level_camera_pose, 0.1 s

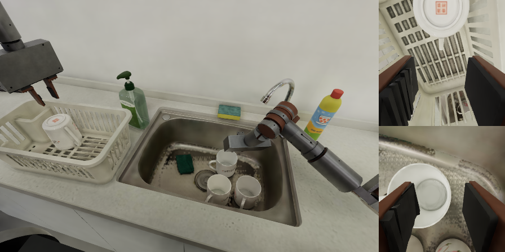R 200 576 490, -3 86 50, 100 1 6, 35. L -427 302 456, 0 100 0, 49 -1 87, 34. Base. Head 15 42. Camera 536, 0 68 74, 100 0 0
R550644372497586550600501506035 L393576364500600500549499587034 B500500500 E500500

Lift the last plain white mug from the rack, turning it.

L395586365500600502549499587034 E500499
